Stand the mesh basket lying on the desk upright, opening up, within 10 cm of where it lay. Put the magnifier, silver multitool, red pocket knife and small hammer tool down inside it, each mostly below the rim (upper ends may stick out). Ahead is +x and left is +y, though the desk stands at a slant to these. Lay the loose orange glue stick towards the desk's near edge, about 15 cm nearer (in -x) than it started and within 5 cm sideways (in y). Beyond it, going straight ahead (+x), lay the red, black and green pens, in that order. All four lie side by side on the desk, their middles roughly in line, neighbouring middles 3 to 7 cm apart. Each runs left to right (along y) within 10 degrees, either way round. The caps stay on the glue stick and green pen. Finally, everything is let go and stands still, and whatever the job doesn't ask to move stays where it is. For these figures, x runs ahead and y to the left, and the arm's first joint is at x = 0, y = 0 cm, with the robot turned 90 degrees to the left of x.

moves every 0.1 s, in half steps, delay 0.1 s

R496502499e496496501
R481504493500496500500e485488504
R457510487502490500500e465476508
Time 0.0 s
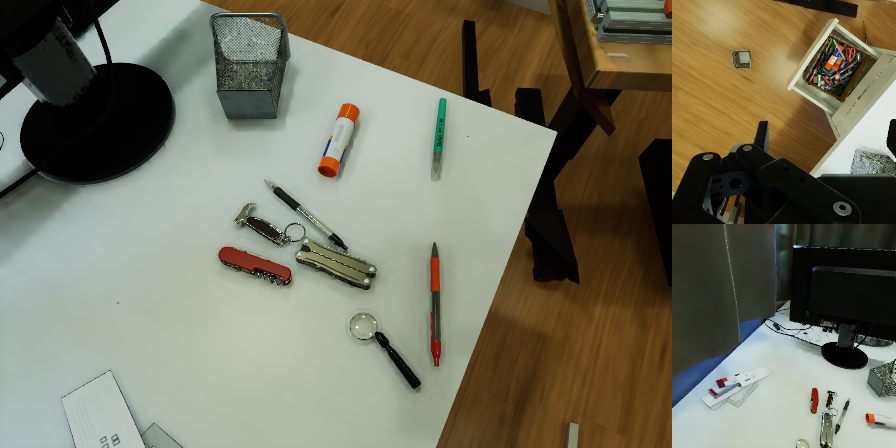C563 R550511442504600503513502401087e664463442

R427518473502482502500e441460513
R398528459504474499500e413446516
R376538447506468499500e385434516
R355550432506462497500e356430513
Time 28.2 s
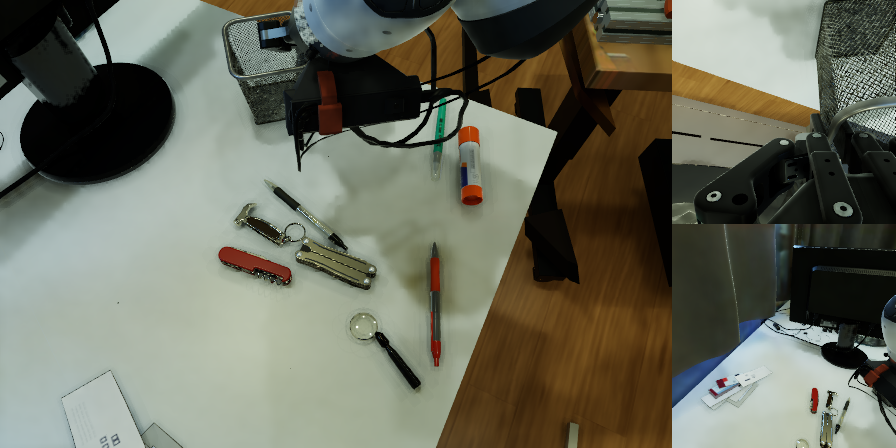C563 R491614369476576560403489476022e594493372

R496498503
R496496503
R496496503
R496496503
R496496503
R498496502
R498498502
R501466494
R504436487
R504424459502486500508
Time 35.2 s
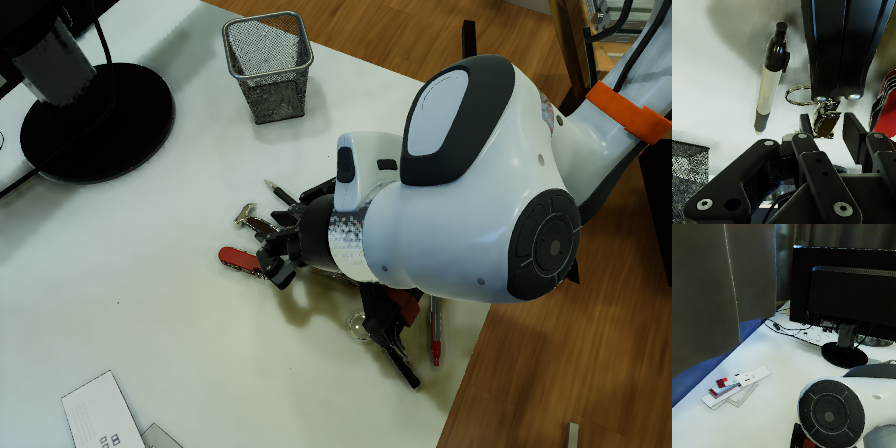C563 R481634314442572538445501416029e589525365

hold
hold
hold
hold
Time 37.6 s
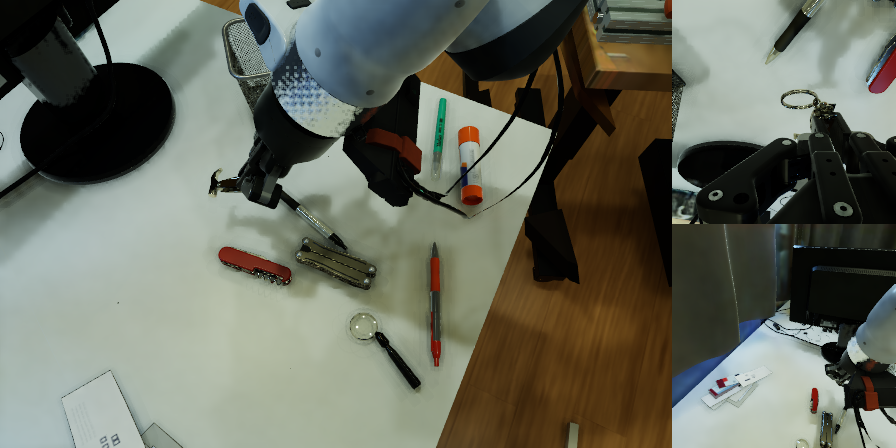C563 R477617322457590505492502400011e577492380

R544450532499442468490
R543450530499442470490
R541452530501442469490
R542452532505444469490
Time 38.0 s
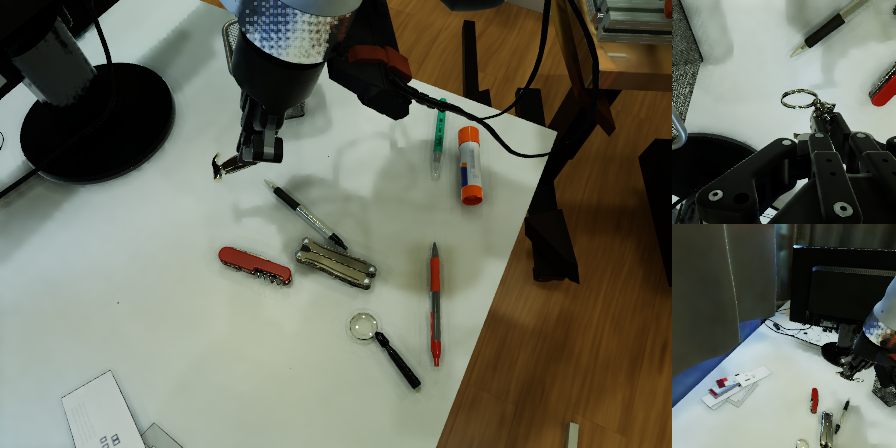C563 R477613327469595497515501401011e569485392

R542452532507444468490
R539452530509444470490
R535452527510444472490
R528452524512444474490
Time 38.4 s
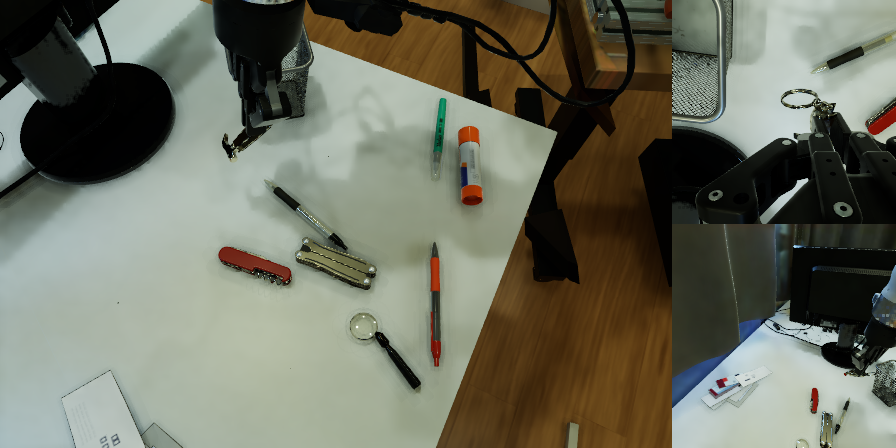C563 R480608334488599496542501409011e563481403

R522454523512444474490
R520456521514444475490
R516456522515444477490
R513458520515444479490
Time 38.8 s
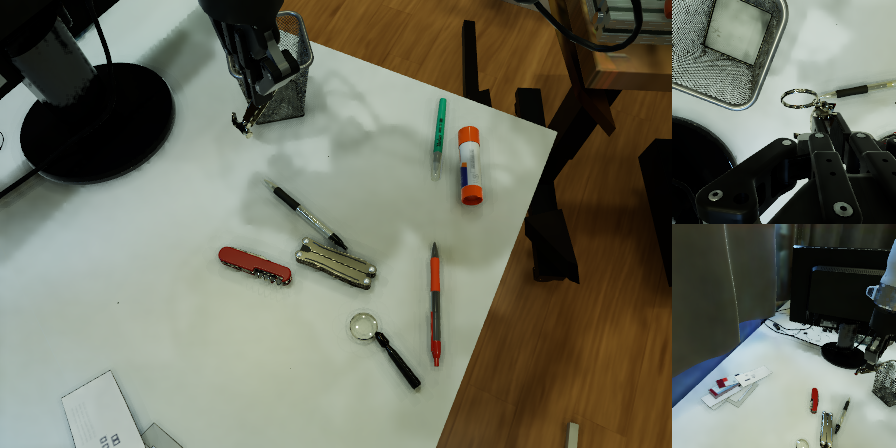C563 R481603339500600502561502421011e561480407

R511462518517446479490
R507466519519446481490
R501468520520446483490
R498470523522444486490
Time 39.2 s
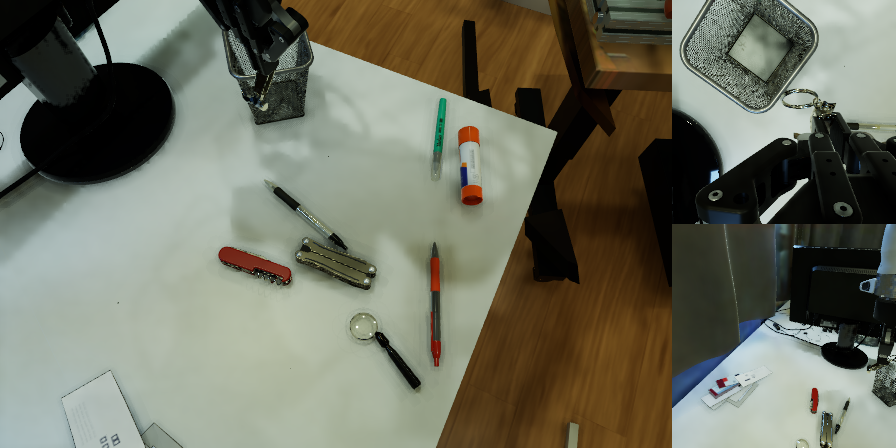C563 R483597345510599513579500439011e559481407

R496472523522444488490
R496470523525444490490
R496470523527444490490
R495468521527444492490
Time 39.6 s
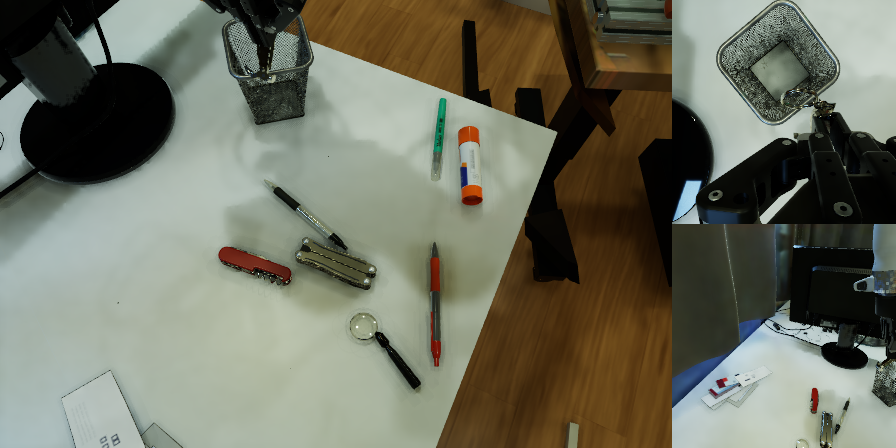C563 R483593351512595527592499461011e559483406

R495468521527446494490
R496470523528446498490
R494472527528446500490
R497478517522458500490
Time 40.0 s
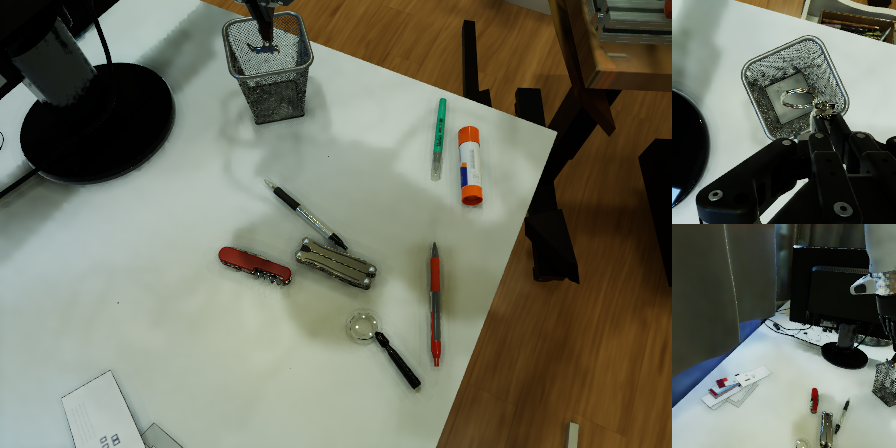C563 R483590356508590542599499484011e559484404

R499490516520460501490
R499500518520462501490
R499506520521462503490
R502510514519466503490
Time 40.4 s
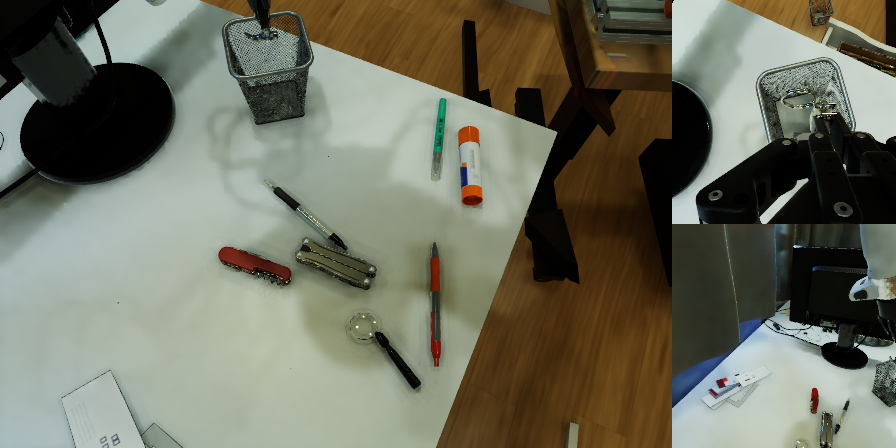C563 R482589359500586551600499501011e560484402

R503512508517468503490
R502512502515468504490
R500512500515468504490
R499510496511472504490
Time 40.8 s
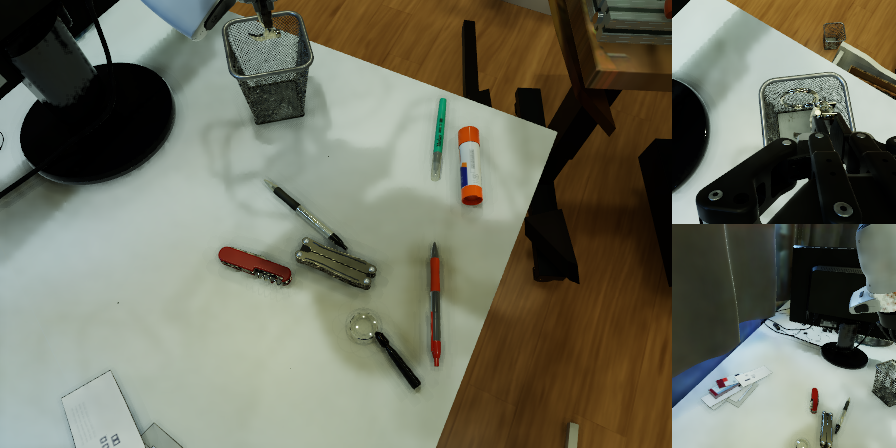C563 R482591361494581558599499513011e561485400

R497506494507478505490
R497500494503484504490
R497496494501486504490
R497496492501488504490
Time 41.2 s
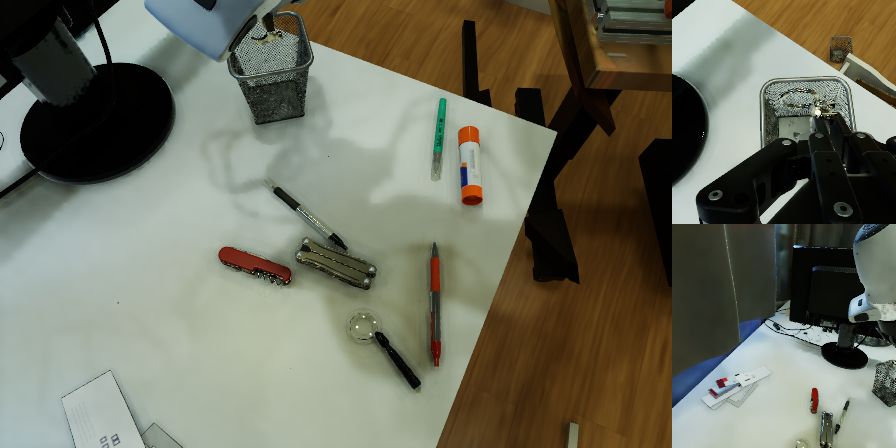C563 R482593361490579561598498518011e562485399

R497496492501488504490
R501494494500490502490
R504492497500494502490
R504490501
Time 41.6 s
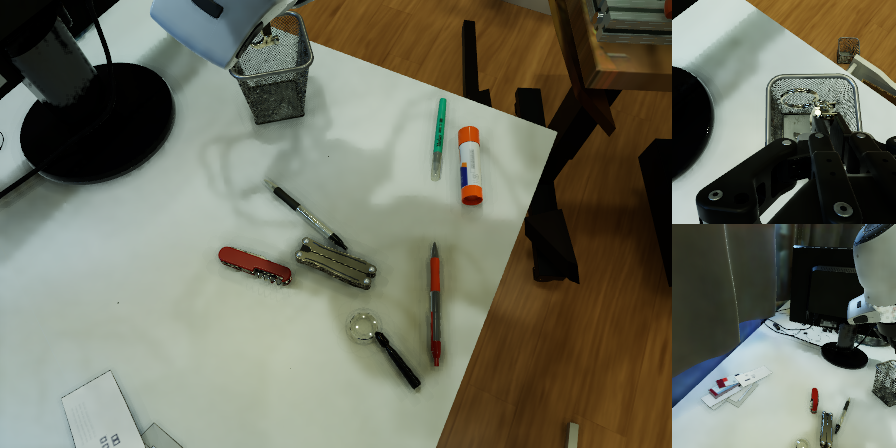C563 R481594360487579560597499523011e562485398

R503492504
R501494504
hold
hold
